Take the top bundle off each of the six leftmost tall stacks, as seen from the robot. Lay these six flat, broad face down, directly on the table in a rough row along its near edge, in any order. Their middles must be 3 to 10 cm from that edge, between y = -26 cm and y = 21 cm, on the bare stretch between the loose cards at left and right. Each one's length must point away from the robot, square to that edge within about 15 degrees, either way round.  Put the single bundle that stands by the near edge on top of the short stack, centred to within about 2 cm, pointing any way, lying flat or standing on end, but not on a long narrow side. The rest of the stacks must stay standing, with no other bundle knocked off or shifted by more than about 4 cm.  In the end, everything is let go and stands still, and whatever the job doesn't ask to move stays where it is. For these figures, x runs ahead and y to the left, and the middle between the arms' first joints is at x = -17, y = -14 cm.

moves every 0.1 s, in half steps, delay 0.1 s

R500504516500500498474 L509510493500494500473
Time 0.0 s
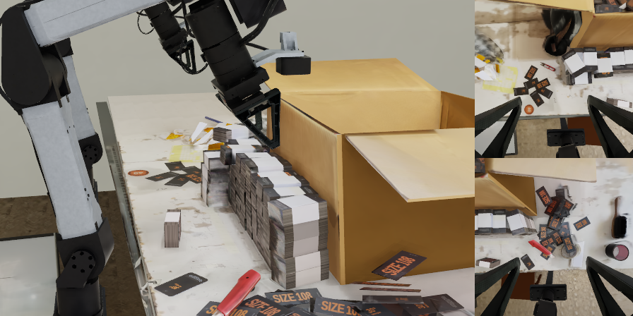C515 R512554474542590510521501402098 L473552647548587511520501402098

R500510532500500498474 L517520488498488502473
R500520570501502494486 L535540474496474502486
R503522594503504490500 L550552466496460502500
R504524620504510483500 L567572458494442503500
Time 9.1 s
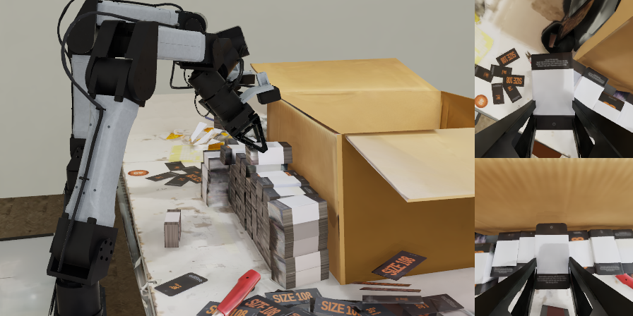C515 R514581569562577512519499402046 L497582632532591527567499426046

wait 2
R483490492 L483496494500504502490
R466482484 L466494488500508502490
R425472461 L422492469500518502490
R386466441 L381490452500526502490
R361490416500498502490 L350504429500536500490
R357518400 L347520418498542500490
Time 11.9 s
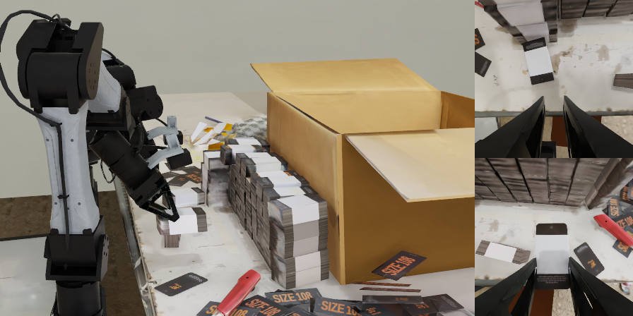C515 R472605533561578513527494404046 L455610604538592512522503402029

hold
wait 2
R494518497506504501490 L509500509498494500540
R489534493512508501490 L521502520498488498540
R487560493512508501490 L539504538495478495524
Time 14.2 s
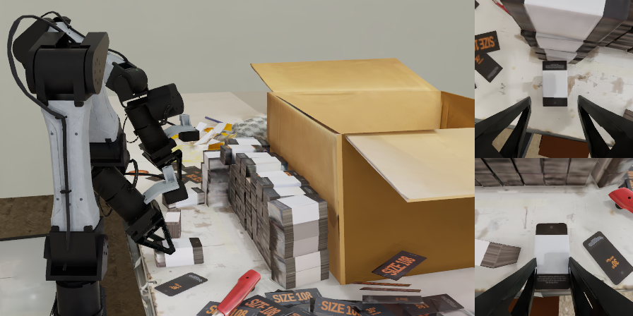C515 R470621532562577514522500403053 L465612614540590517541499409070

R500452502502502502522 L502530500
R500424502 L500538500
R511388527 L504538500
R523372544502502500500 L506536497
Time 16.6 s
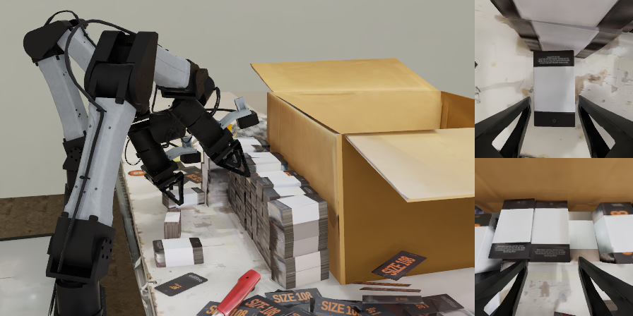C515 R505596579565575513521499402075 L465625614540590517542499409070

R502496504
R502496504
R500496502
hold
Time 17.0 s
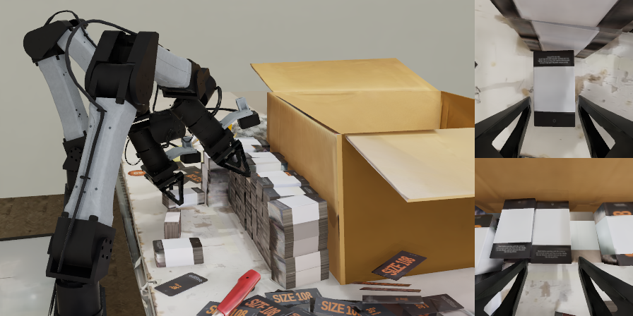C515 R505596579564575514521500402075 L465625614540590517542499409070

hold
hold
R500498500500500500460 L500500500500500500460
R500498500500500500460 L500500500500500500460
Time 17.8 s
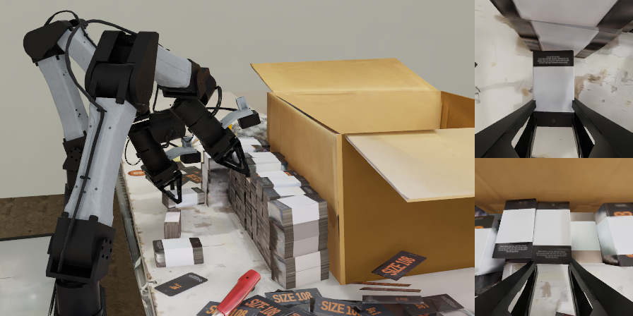C515 R505596579564575514521500402046 L465625614540590517541499409046

R500488500 L492486499
R500478500500500500490 L485470496
R502458500 L475454493
R502446496 L471444491
R501444494 L481454492
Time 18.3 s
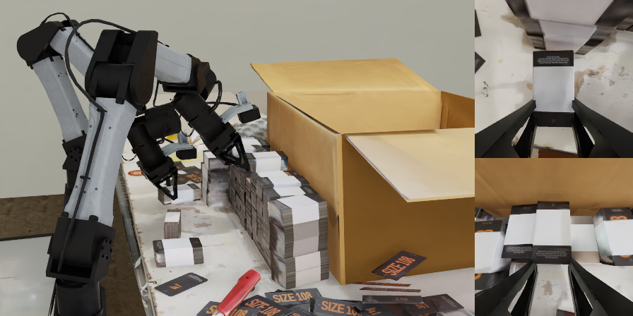C515 R506591580564575515521502402046 L461621614540590516540499408046

R499452492 L492470499
R499478488 L498484504502494502490
R496494486494500503490 L502488502
R497504488494500503490 L508486501
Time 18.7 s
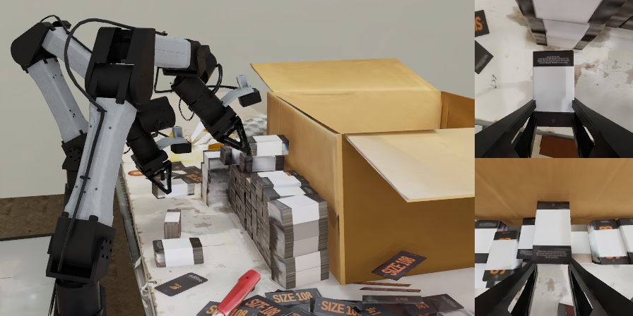C515 R506584580564575516521502402046 L459619614538591516540500408046

R499502492 L512484499
R499500494 L512486499
R502498496 L510490501
L504496502
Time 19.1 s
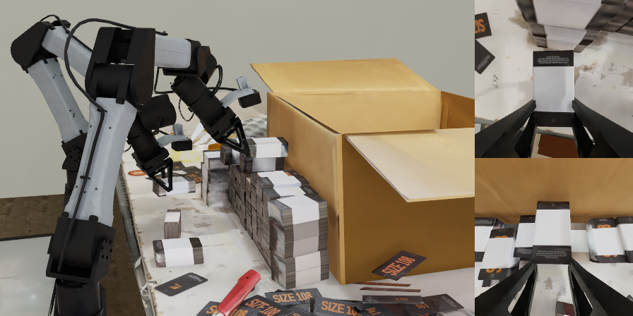C515 R505585580564576515521501402046 L460617613539590516542498409046

hold
hold
hold
hold
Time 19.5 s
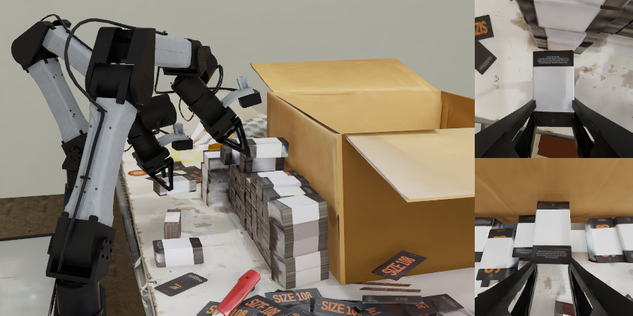C515 R506585579564576514521501402046 L460617614539590517542499409046

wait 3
R480498498 L493498511500504500490
R461496495 L487496522502506500490
R414492488 L467490546502514500490
R371486481 L449488565502520502490
R334484476 L425494584503530508490
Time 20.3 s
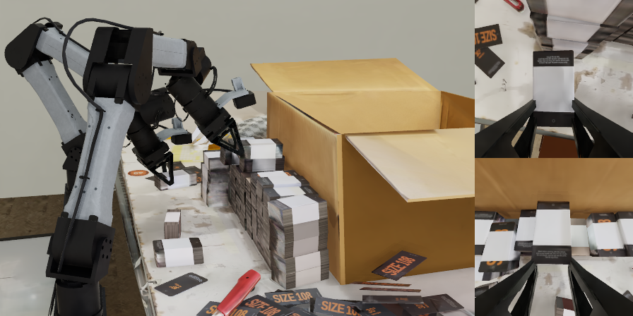C515 R496587580562577514523499403046 L459613620544588518542497409046

R323480471504504498490 L414500587501540512490
R338510473503508496490 L419532566502546516490
R354546475502512496490 L436560534500552516490
R386596488499514494490 L465582492496554515490
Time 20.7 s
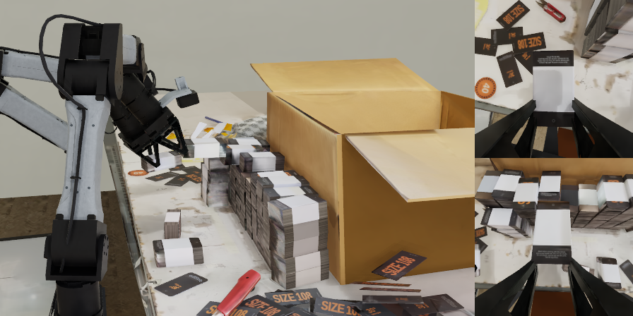C515 R466587580561577519528501404046 L447612639542588521541502409046

R412632505499514492490 L489580475493546505490
R441660511497512492490 L509558475493534495490
R457660513499512492490 L520542481495522489490
R477628509503510494490 L523522489496514486490
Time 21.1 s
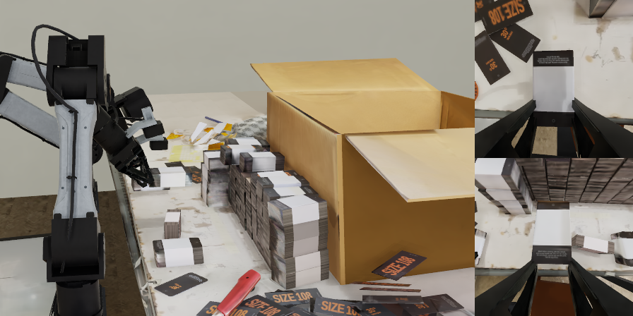C515 R453609582562578514526497403046 L443623637538592513526503404046

R487600510507508493490 L521512491497510488490
R498574500507506493490 L517506492495508491490
R502562496503504492490 L515506490495508491490
R501542492501502492490 L511506489493506493490
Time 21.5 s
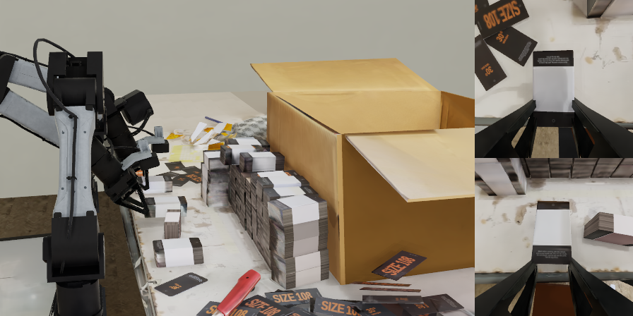C515 R451622584561577515523500403046 L444624637540591513525503403046

R503528490499502492490 L511506489493506493490
R502518486497502492490 L509506489495506493490
R504514483497502490490 L505504491495504495490
R504514479495502491490 L503502496
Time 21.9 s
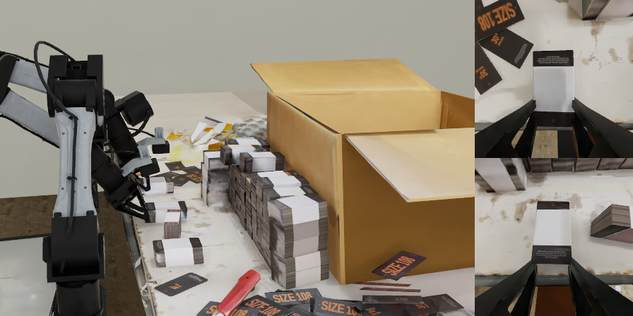C515 R451623585561577517523503403046 L445625636542590510522500403046

R504514479495502491490 L504498500
R502512482493502493490
R501508488495500495490
R501504492
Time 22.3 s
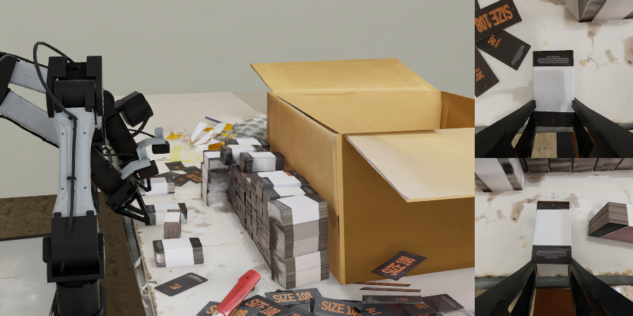C515 R451625584564575516523501403046 L446624635544589509522499402046

R501502494
R502502496
hold
hold
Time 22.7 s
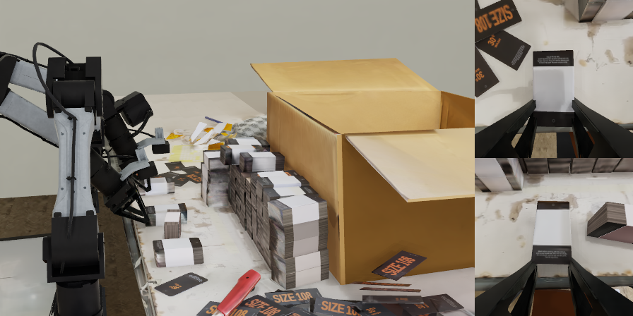C515 R451625583565575516523500403046 L446624635544589509522499402046

R500498500500500502525 L500494500500500500531
R500492500500500500525 L502486500500500500531
R500480502500500500519 L500464500500500500522
R500468502 L500440500
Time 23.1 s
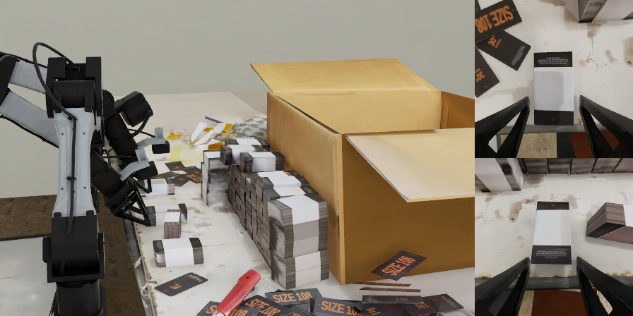C515 R452625583565574515523499403069 L446623636544589509522499402075

R498446504 L507406493
R497422508 L506388485
R499390506507496505500 L538408449497498508500
R500362500507492507500 L565440422495492513500
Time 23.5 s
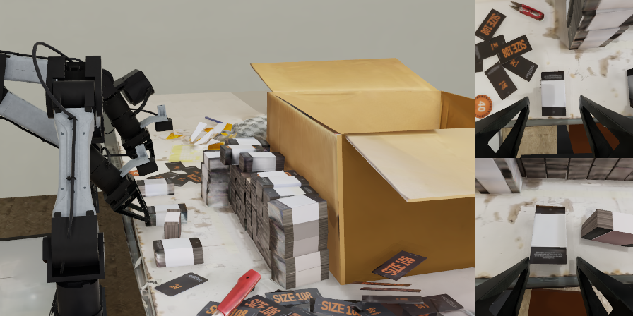C515 R452621582566574513523496403069 L452605634550586509518500402075

R511348478502476514500 L585470405494486517500
R520346461496460519500 L599470422499470512500
R532386430489446526500 L619452431502464500500
R540428415483438528500 L630440426503468492500
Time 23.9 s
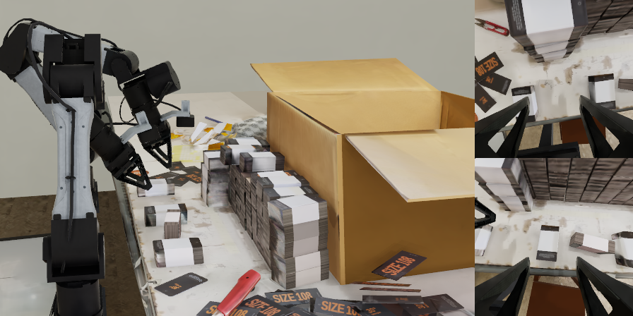C515 R455599576561577520535497406069 L467602615538592503513498401075

R537474409482430530500 L626440428503472490500
R531494420486426532500 L621444433503476492500
R520502435492428531500 L605468465505480495500
R512498452498432531500 L590488493506484499500
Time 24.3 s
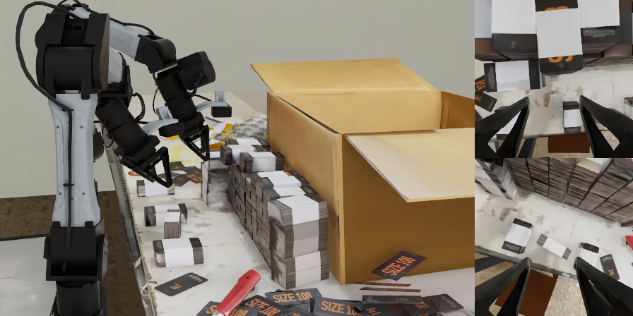C515 R466598555544587521558490419069 L488593601543590504519496402075

R501494478505442524500 L562502517508488503500
R493492493506450519500 L551504524508490501500
R485488510510464515500 L531500520508494501500
R484484520514474512500 L516498514506496501500
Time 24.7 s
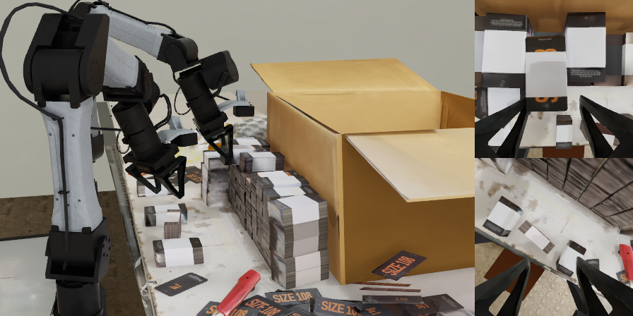C515 R468600548532592524573492432069 L497594602541591507523496403075

R485480524515482508500 L507498509506498501500
R487478524515486508500 L505500509506498501500
R489476522515490506500 L503500510506498501500
R490476521517492506500 L505500509506498501500
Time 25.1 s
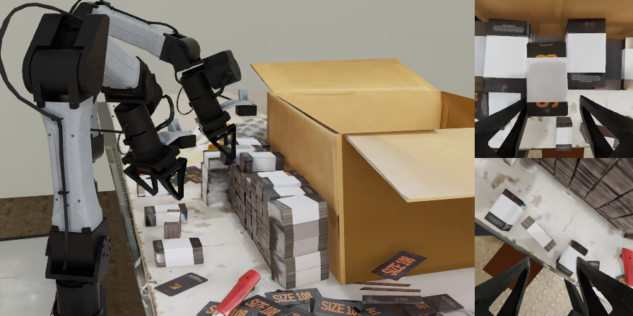C515 R467600548529592525576494436069 L497594602542591506523496403075

R492478519515494506500 L503500510506498501500
R496486515511496505500 L501500510506498501500
R497496508 L497502508
R498500504 L497502504
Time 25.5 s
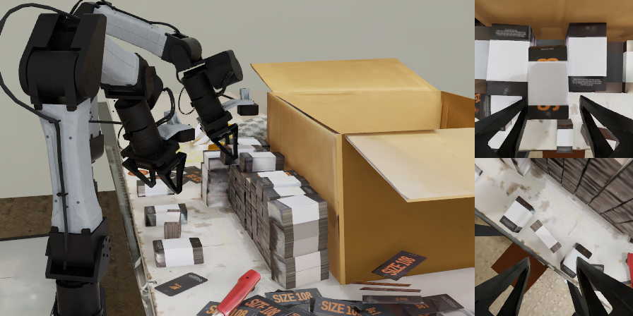C515 R466598551526591532578500438069 L498594603542590509524498403075

L498502502
hold
hold
hold
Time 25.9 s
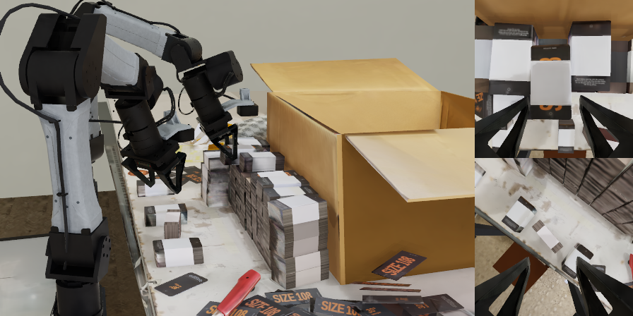C515 R466598551525591533578501438069 L498594603541591510524499403075

hold
L500500498500500500460
L500500500500500500460
L500500500500500500471
L500500498498500500483
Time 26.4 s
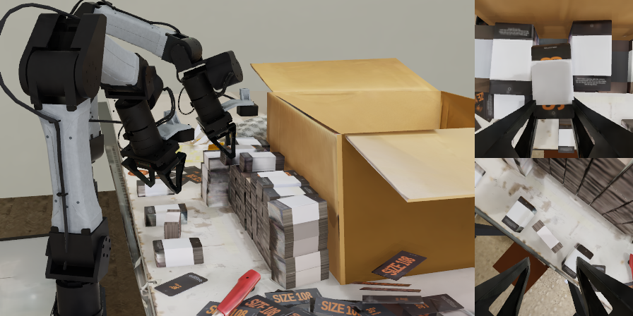C515 R466598551525591533578501438069 L498594603541591510524500403046

L500500498498500500482
L500500498498500500482
L502488498
L502478498
L502454498
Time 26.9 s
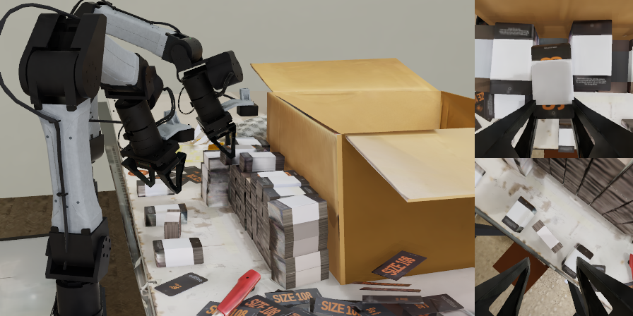C515 R466598551525591533578501438069 L498593603540591510524500403046

L502436498
L498436498
L494448501
L488476501
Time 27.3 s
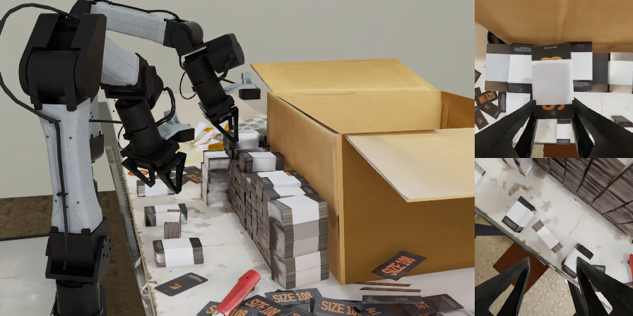C515 R466598551525591533578500438069 L500583603543590509524499403046

L488492501
L492500501
hold
hold
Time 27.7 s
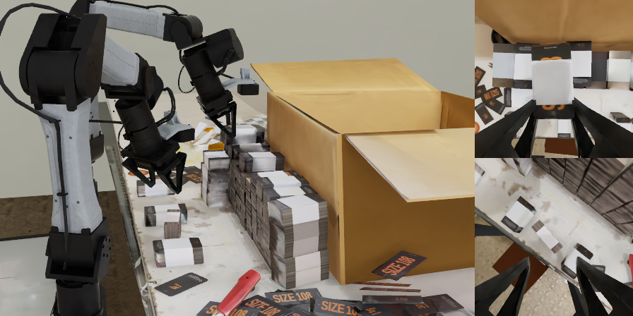C515 R466598551525591532578500438069 L498582603540591510524500403046

L502496498
L504496498
L504496498
hold
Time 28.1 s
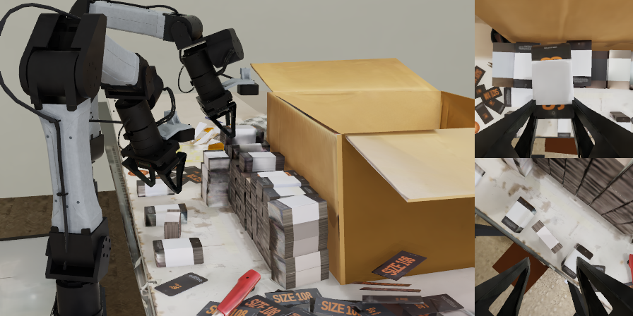C515 R466598551525591532578500438069 L498582603541591510524499403046

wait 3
L484498498
L467496494
L424492489
L386488488502500500490
L349502486
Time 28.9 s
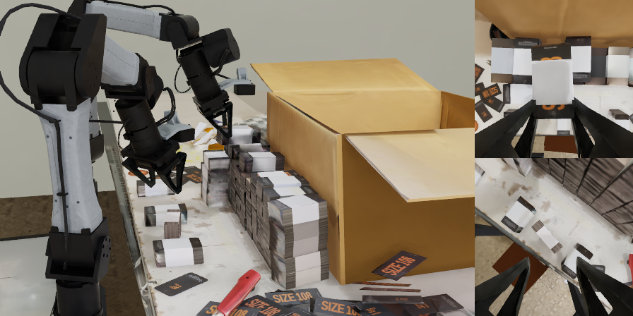C515 R466598551525591532578500438069 L491582601540591508523498403046

L338518493504498498490
L346566507504496502490
L365598516504492502490
L392626523506490501490
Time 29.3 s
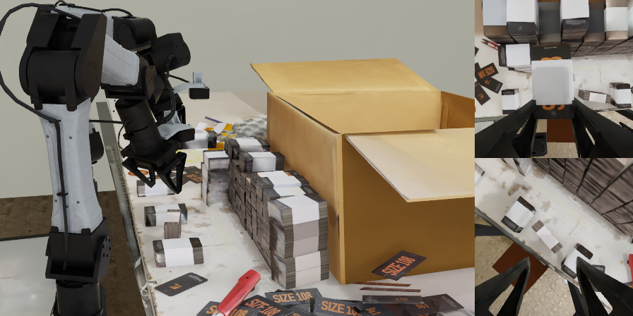C515 R466598551525591532578500438069 L465589598540592506519498402046

L416632520503490496490
L447624514501490490490
L469612510499492488490
L493592505498492486490
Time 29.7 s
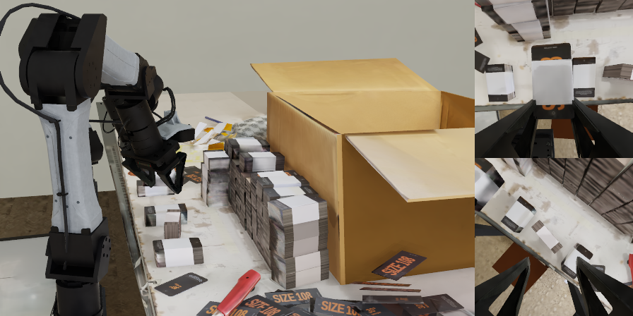C515 R466598551525591532578500438069 L451611601536593509519502402046

L506580501498492486490
L512560499498494486490
L512550501499496488490
L510528501501498488490
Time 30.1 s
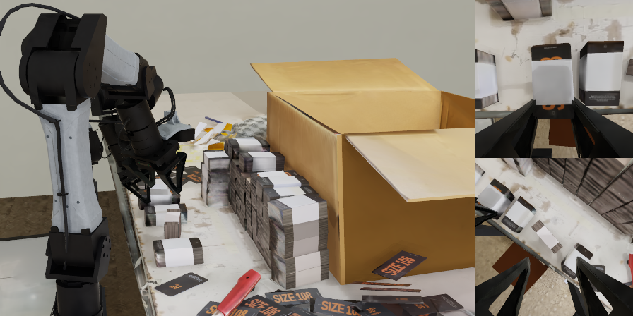C515 R466598551525591532578500438069 L450622601538592508521500402046

L509516505501498490490
L505508507503498494490
L499508512505498495490
L496510515508498497490
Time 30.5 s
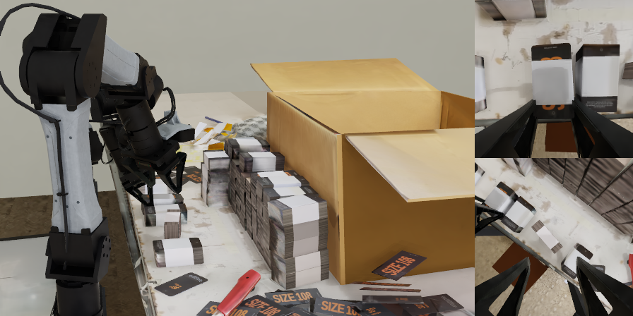C515 R466598551525591532578500438069 L452622599541591506521497402046

L494510517508498497490
L494508515508498499490
L497504510
L497502506
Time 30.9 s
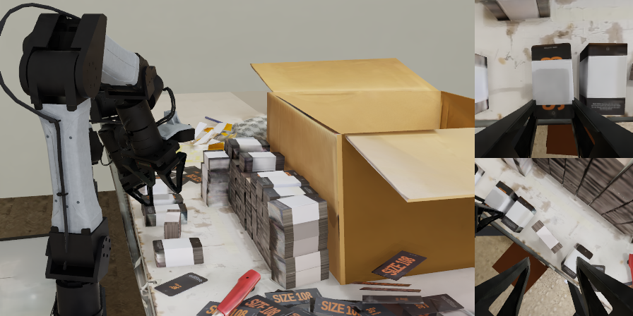C515 R466598551525591532578500438069 L452623601542591508522499402046

L497502504
L496502502
L496502502
L496502502
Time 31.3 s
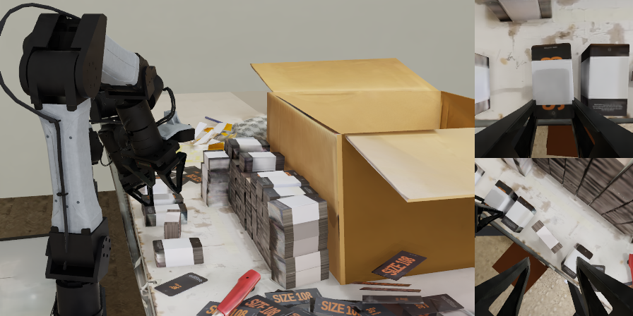C515 R466598551525591532578500438069 L452623601542590509522499403046

L496502502
hold
R500502502498498500493 L500496500500500500524
R500504504496496500493 L502488500500500500524
R501506506492490503495 L502466500500500500519
R501508506488484503500 L502444498
